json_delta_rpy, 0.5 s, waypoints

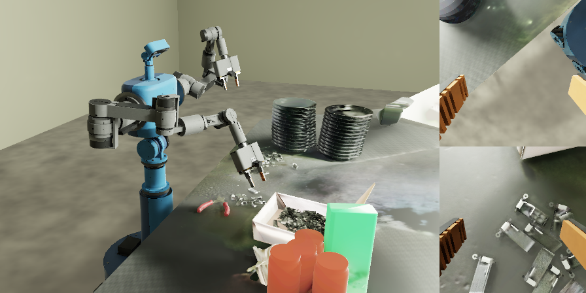R 544 -128 80, 48 -18 -86, -37 -93 -1, 68. L 219 493 324, 26 0 -96, -64 -75 -17, 68. Camera 944 -1675 810, -32 88 -34, 94 34 0

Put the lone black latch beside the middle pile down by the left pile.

{"right": {"position": {"x": -27.4, "y": 71.6, "z": -40.2}, "rotation": {"roll": 1.0, "pitch": -1.0, "yaw": 6.1}}, "left": {"position": {"x": 0.0, "y": 0.0, "z": 0.1}}}
